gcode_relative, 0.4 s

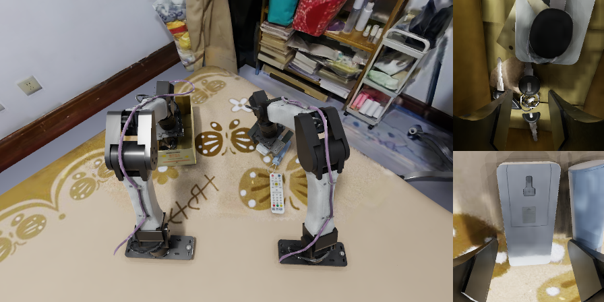R 384 -108 28, 26 -25 -93, -66 -75 1, 86. L 388 249 50, 36 7 -93, 20 -98 0, 44. Camera -188 31 846, 55 1 -83, 4 -100 1

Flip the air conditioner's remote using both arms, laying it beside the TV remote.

T1 G91 G1 X1.1 Y1.4 Z0.0 A0.0 B-0.2 C0.0 S67.2
T2 G91 G1 X0.0 Y0.0 Z0.0 A0.0 B0.0 C0.0 S43.2
